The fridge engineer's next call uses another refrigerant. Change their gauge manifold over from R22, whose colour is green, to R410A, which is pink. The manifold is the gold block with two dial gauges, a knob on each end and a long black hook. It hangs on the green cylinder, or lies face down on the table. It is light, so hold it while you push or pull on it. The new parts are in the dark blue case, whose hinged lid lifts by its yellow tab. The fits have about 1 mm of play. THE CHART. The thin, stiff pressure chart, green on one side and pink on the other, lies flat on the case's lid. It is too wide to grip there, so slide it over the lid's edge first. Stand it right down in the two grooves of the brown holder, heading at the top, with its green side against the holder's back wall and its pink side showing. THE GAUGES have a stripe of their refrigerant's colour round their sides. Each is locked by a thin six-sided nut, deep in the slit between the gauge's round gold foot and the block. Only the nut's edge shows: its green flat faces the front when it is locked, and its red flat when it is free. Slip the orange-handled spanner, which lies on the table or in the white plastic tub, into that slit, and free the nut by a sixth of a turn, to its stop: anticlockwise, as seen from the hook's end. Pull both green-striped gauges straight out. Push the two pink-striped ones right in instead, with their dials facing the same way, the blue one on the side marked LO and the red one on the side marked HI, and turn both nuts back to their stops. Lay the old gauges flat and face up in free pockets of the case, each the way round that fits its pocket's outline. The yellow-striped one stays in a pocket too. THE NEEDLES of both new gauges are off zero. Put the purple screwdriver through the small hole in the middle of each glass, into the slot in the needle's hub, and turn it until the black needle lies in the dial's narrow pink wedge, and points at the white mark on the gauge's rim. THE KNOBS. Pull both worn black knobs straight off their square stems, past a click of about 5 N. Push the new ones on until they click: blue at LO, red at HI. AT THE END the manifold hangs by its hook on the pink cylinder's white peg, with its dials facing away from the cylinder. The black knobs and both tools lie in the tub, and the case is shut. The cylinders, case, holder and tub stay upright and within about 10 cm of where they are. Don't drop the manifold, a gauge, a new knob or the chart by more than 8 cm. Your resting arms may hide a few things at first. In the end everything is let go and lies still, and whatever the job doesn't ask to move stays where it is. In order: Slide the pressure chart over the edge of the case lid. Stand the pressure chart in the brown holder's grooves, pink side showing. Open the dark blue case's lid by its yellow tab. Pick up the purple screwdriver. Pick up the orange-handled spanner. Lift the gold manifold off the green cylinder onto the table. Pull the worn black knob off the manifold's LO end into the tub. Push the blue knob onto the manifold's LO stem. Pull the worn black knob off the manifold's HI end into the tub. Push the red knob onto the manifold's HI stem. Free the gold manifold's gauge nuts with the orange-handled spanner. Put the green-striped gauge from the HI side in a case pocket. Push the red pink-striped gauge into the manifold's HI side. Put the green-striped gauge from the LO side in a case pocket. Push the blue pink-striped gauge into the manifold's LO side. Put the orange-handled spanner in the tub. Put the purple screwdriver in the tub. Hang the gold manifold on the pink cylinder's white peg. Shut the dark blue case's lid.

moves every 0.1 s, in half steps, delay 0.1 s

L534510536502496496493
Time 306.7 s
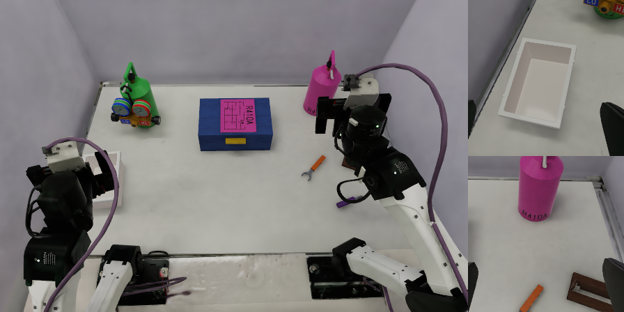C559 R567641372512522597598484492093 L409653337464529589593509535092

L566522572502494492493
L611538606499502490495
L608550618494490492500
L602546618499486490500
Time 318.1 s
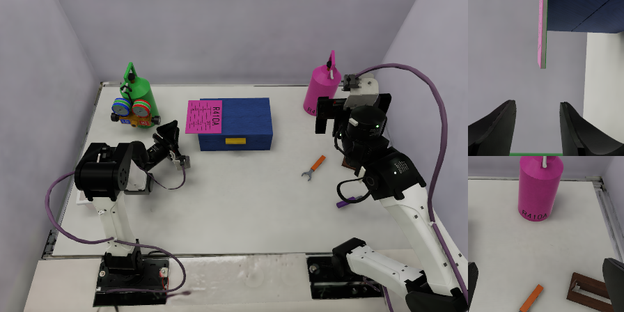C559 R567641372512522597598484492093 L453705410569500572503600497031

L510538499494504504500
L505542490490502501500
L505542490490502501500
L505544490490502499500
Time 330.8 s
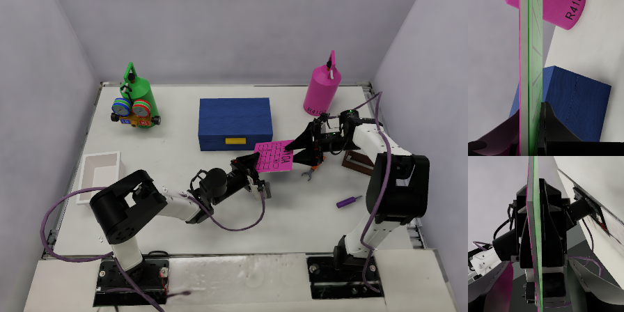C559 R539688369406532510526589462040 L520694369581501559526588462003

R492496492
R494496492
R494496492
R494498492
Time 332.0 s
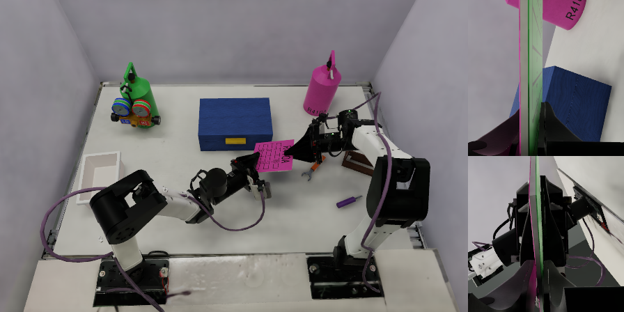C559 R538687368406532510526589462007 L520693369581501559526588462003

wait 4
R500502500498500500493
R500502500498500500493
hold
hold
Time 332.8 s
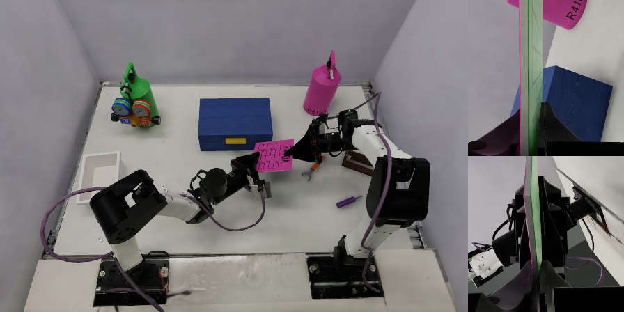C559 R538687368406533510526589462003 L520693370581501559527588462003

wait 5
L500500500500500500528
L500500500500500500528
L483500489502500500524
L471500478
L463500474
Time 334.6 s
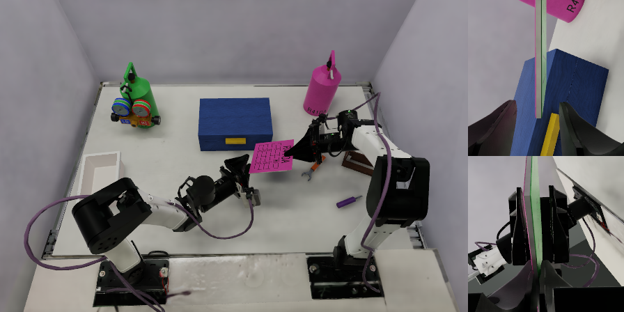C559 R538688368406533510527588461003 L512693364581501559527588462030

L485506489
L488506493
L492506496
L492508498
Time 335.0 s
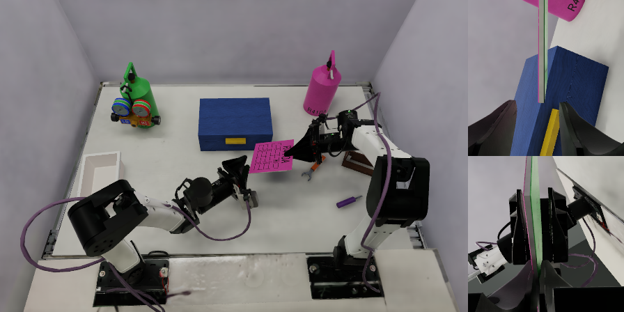C559 R538688368406533510527588461003 L511692363581500559528588462030

L492508496
L492508496
L494508498
L496502500
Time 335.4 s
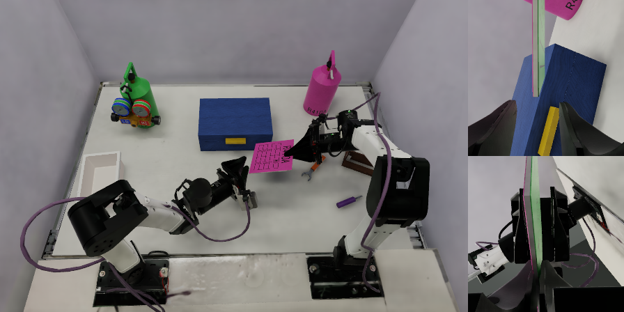C559 R538688368406533510527588461003 L510693362581501559527588462030

hold
hold
hold
hold
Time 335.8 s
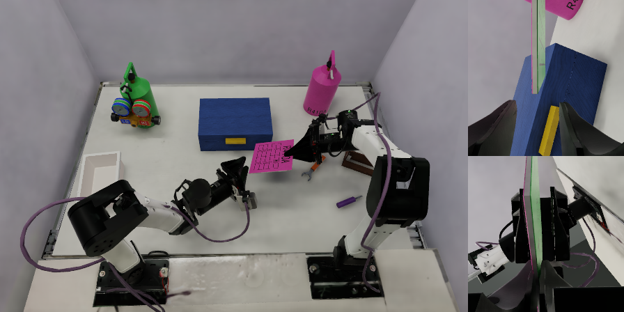C559 R538688368406533510527588461003 L510693362581500559527589463030

R530506498517500481498 L493520512472490499540
R560514497534500460498 L487538521444478497540
R588512503549498445498 L484540531428470494540
R604504508557496437498 L484534537422464490525
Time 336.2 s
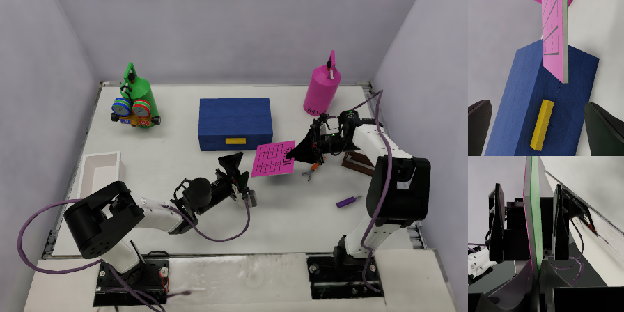C559 R541690368409539511534588467003 L509694363579505561529584455070

R608494506560488435498 L482540537420458490519
R606494502556482433498 L478552533420456492508
R606496500550474431498 L476554529422452492500
R608498498546470430498 L472550529424450490500
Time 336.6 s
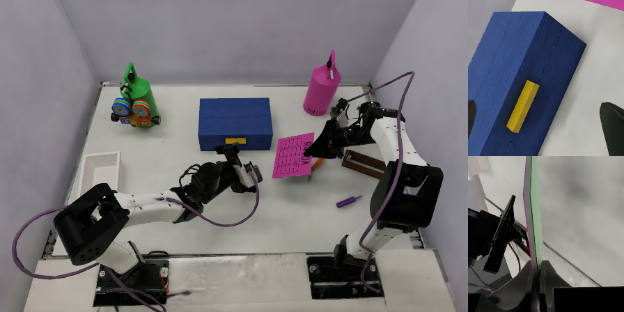C559 R555689371422559521558581492003 L508694369569520570544565438092

R610496498542464430498 L473548527429446488500
R612498498538462430498 L473548527431442486500
R614500500532456430498 L473554527433440488500
R614504502526454429498 L471560524435438488500
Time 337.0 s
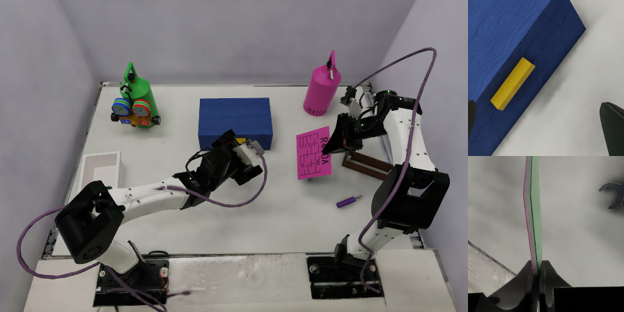C559 R569688372438575524579559519003 L506694375555535576564541435092

R614506502520450431498 L469556524439434489500
R616506502516448431498 L467552524443430489500
R616502500512446433498 L467548524449428487500
R618498502510444432498 L465546524453426487500
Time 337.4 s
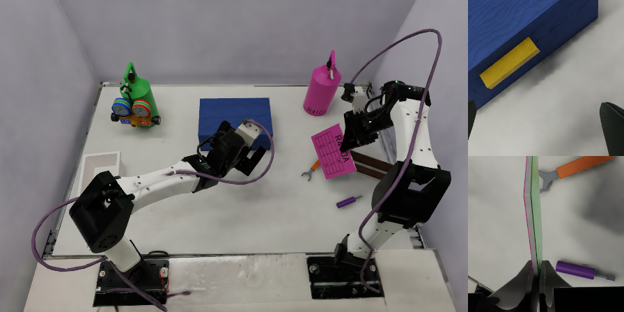C559 R582688374457587522584530545003 L505697381537550578583520448092

R618496502506442434498 L463546522458424490500
R618494502502440434498 L463542522462422490500
R620494502497440436498 L465538524466422490500
R620492500495440436498 L467536526470422492500
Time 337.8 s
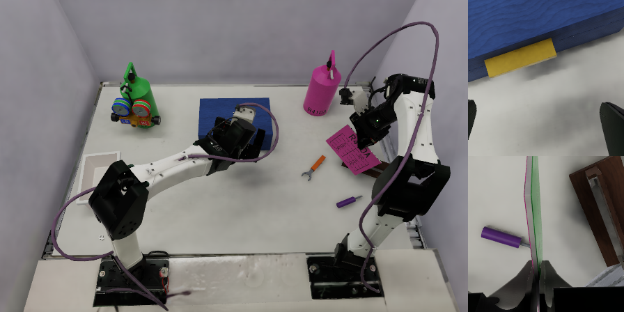C559 R596688376476596517572506569003 L503699387517561578597504475092

R616494498489440441498 L473530519480444497500
R614494498483442445498 L478526507488466501500
R594510511478456463498 L476524493492482506500
R575528522473472479498 L480518493494488508500
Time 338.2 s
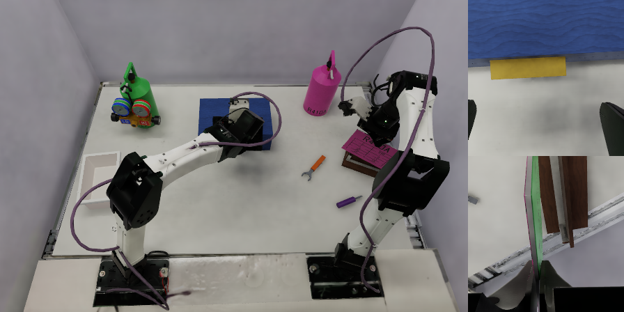C559 R609688378495599509549494587003 L503700391504566575600497497092

R551524515479486489498 L482516495496490508500
R536512500486494491498 L482516495495490510500
R525494483492498492498 L482516495495492510500
R521480481497502490498 L482516495495492510500
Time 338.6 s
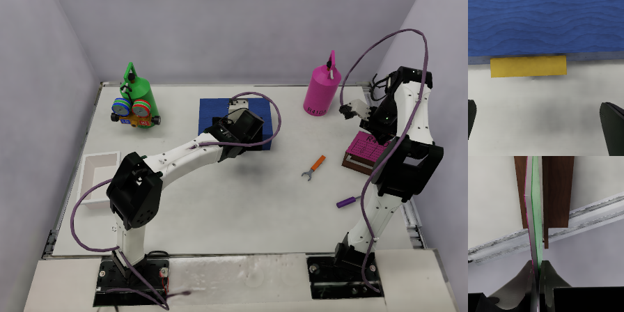C559 R614694383497600500540501592003 L503701391504566575600496499092

R521480483499502490498 L486514497496494508500
R521480485501504490498 L490510499498494506500
R519480487500504492498 L496506500
R513482491502502494498
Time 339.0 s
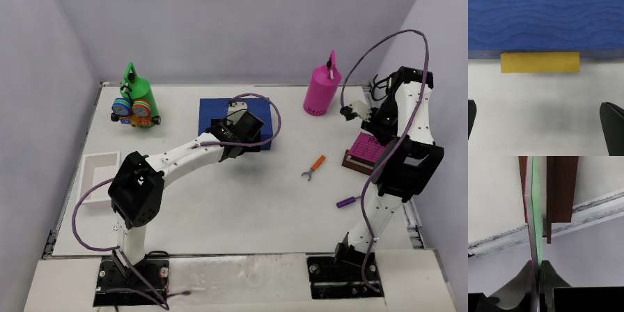C559 R616694381499600499540502592003 L500702390499568574600500502092

R506482494
R500488498 L504496500
R498492498 L504498500
hold
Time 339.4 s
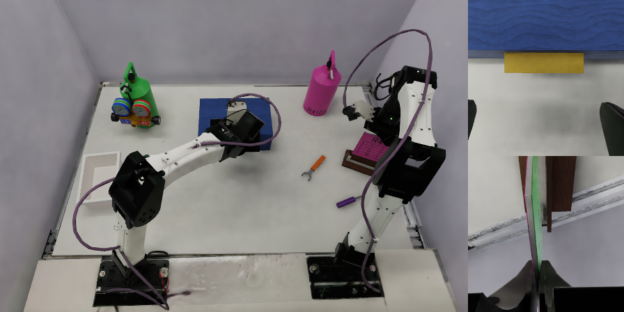C559 R617692380501600499541500591003 L500702391498567574600501503092

hold
R498504502
R498504502
R498504502
R498504502
R498504502
R498504502
R500504502
R500504502
R500512504
R500522506502500504498
R500524508
R502528508500500506498
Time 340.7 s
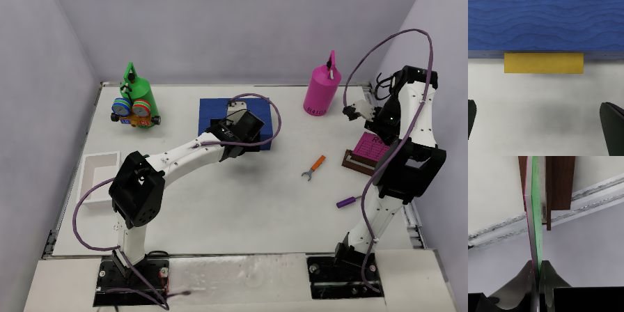C559 R617692380501600500540500592003 L500702391498567574600501503092

R505520512
R507520516
R507518518
R507518520
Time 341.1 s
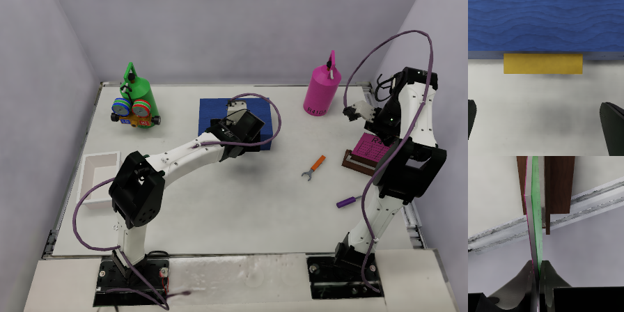C559 R618693381500600500540500592003 L500702391498567574600500503092

R505524518
R503528514500500502498
R503532510
R502538508
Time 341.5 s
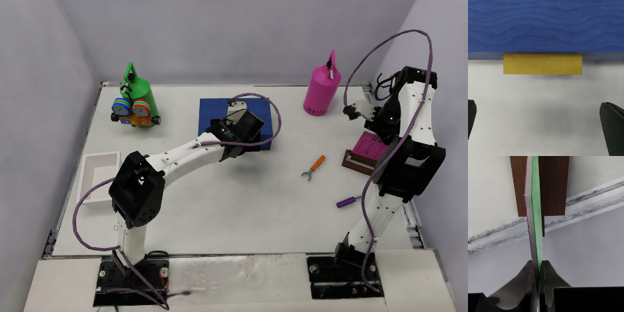C559 R618693382500600501540499592003 L500702391498567574600500503092

R502540508
R502546506
R500550506
R500552506494502504498
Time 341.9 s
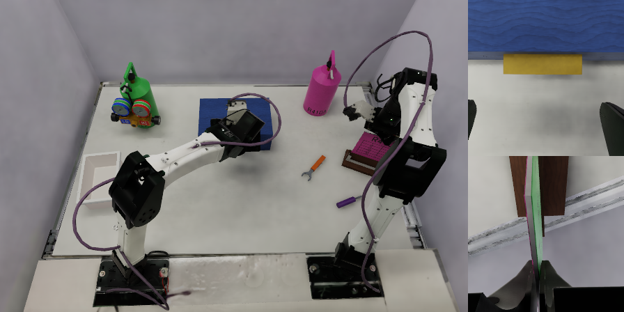C559 R618693382501600502540498592003 L500702391498567574600500503092

R500552506494502504498
R500552508492502506498
R502552508492500506498
R502552508492500506498
R502552508492500506498
R500552508492502506498
R500552508492502506498
R500552508492502506498
R502552508492500506498
R502552508492500506498
R500550508492500506498
R500550508492502506498
R500550508492502506498
R500500500500500500498
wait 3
R498492498
R498482494496500502498
R495486490494502504498
R493490488494502504498
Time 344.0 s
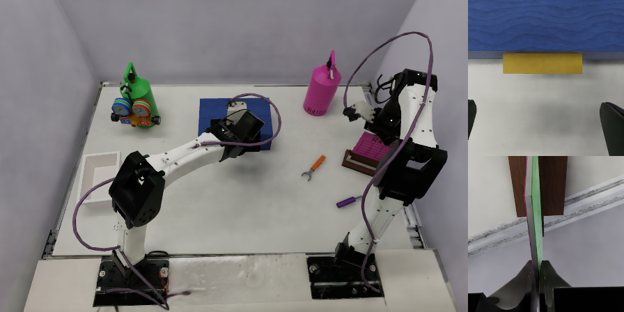C559 R618693382501600503540496592003 L500702391498567574600500503092

R491498483492502504498
R491498485494500504498
R493498490494502504498
R495498490
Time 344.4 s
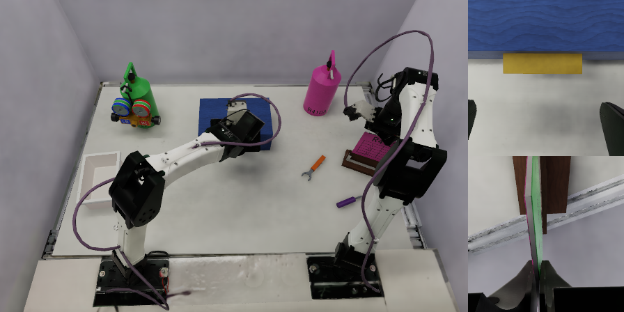C559 R618692381501600502540498592003 L500702391498567574600500503092

R494498492
R494498494
R496498496
R498496498
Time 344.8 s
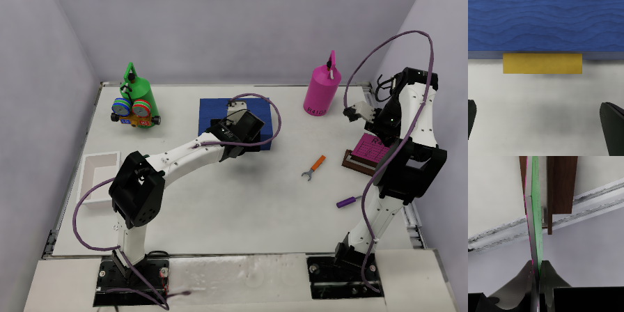C559 R617693380500600500540501592003 L500702391498567574600500503092

R500496500
R500496502
hold
hold
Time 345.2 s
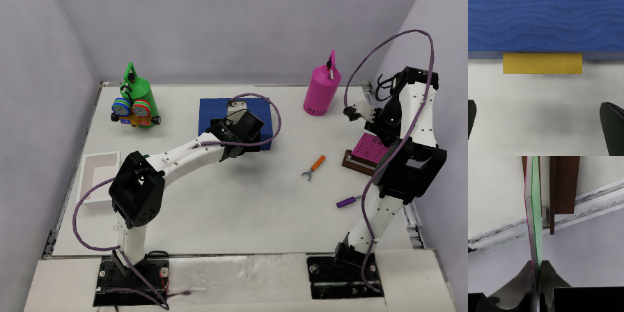C559 R617692380499600499541501591003 L500702391498567574600500503092

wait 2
R500508504502498498498
R502516506
R503518510
R506520508
R507518512
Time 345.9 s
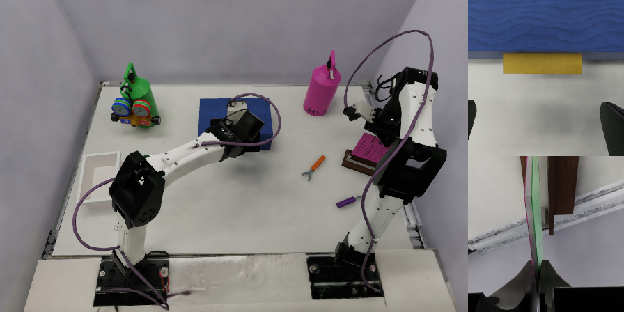C559 R617693380499600500541501591003 L500702391498567574600500503092

R509518517498500500498
R507516516
R507508516
R505506512504498498498
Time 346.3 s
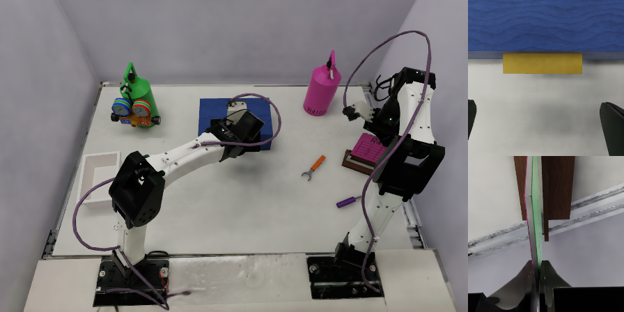C559 R618696382499600498541502591003 L500702391498567574600500503092

R505508510506498496498
R504514508506498498498
R502520504
R504518504
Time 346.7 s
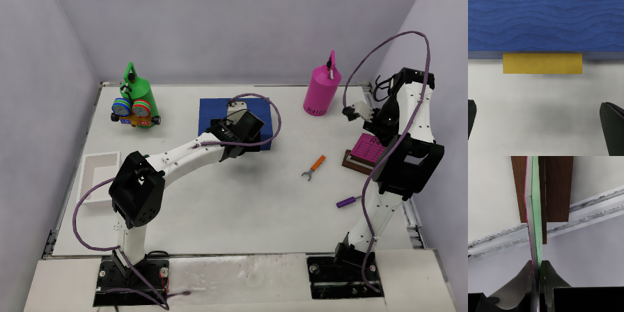C559 R618697382499600498541503591003 L500702391498567574600500503092

R502514502
R500518502
R498520502504498498498
R500520502
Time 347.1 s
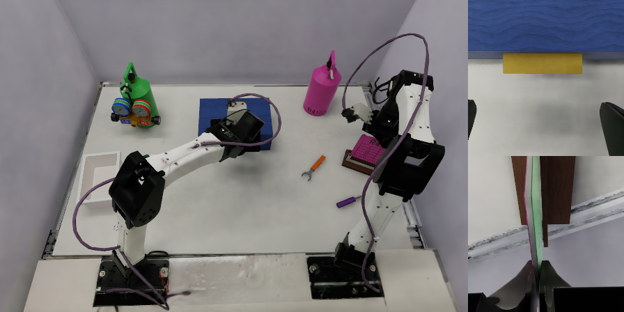C559 R618698382499600499541502591003 L500702391498567574600500503092

R500520504
R502520502
R500520504
R502520502
R502518504
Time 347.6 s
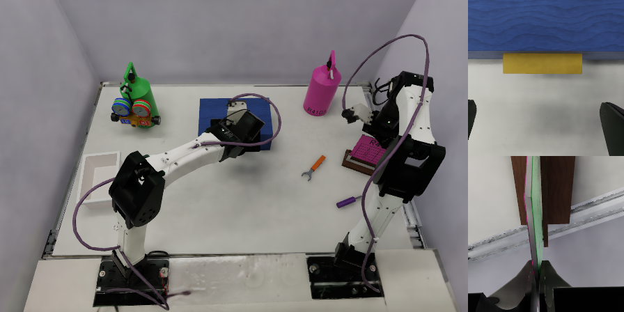C559 R618698382499600499541501591003 L500702391498567574600500503092

R502518504
R502518504
R502516504
R500516504
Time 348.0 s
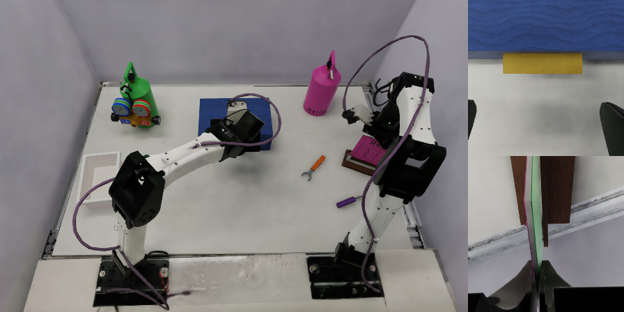C559 R619698381500600500541501591003 L500702391498567574600500503092

R498514506
R498514506
R498514506
R498514506
R498514506
R498512506
R496512506
R496512506
R496512506
R496512506
R496500500498500502498
R496488494496500502498
R497478490496500498498
R497466488494500496498
R491458487496500492498
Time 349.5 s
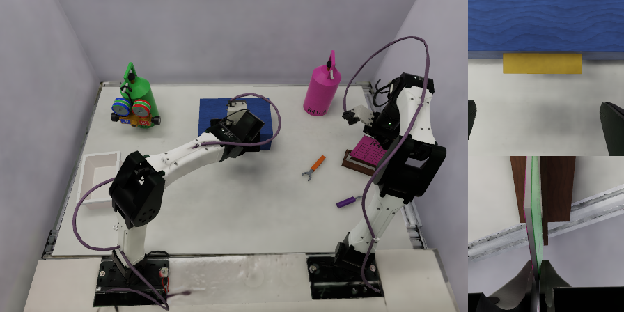C559 R619699381501600499541501591003 L500702391498567574600500503092

R487448485497500490498
R487456485497498490498
R493458484496500492498
R499464484498500492498
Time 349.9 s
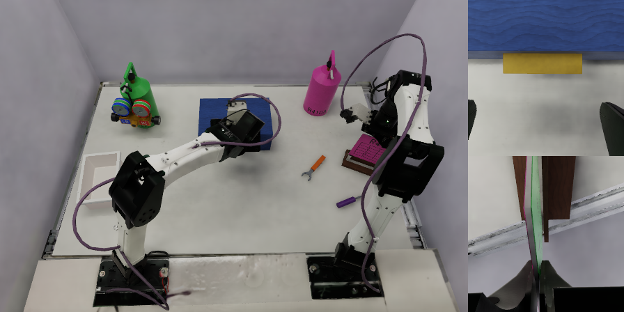C559 R617697381502600498541501591003 L500702391498567574600500503092

R503464486500500492498
R503466488500500494498
R501466488500500494498
R501468490
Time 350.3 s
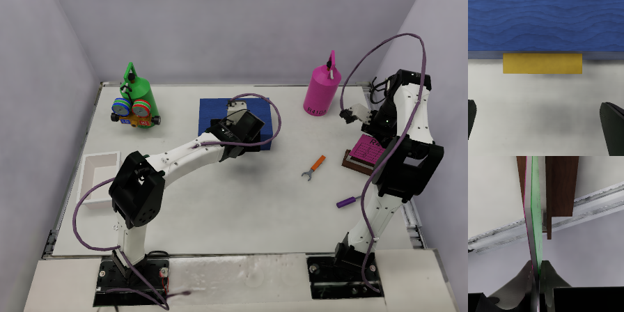C559 R618696381503600497541502591003 L500702391498567574600500503092

R498476492
R498484494
R498486498
R500492500
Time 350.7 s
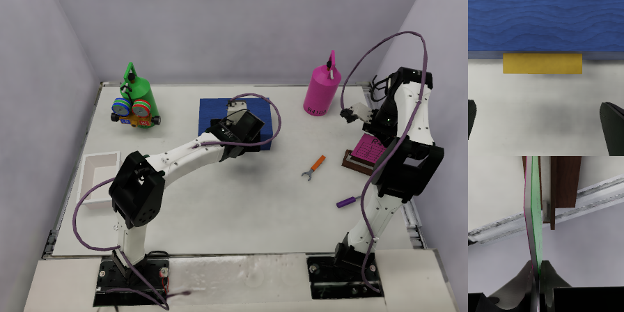C559 R617693379505600496541502591003 L500702391498567574600500503092

R500496502
hold
R502504504
R500504504
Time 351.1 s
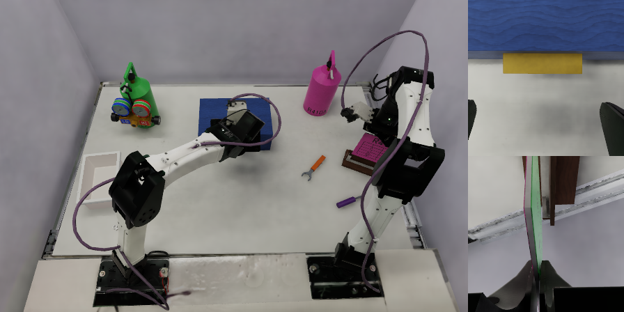C559 R617692379505600497541501591003 L500702391498567574600500503092

R500504504
R500504504
R500504504
R502504504
R500504502
hold
R502512504
R506520508
R505522510
R507526510
R509526513
R509526515494500502498
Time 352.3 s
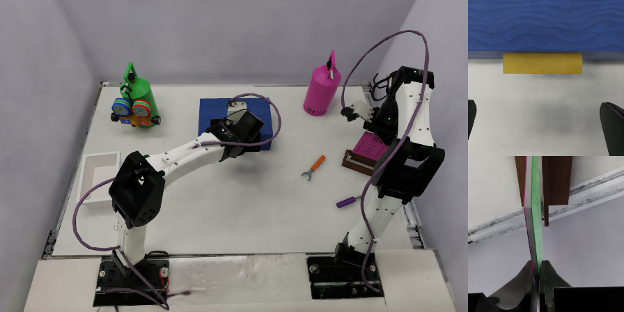C559 R618692381506600499541498591003 L500702391498567574600500503092

R509526515494500502498
R509522515
R508524508
R508528508498500500498
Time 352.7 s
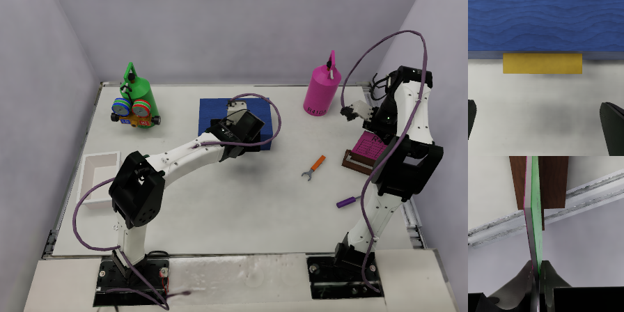C559 R618693382506600499541499591003 L500702391498567574600500503092

R508536506
R506542504
R504542500
R506546498494500502498
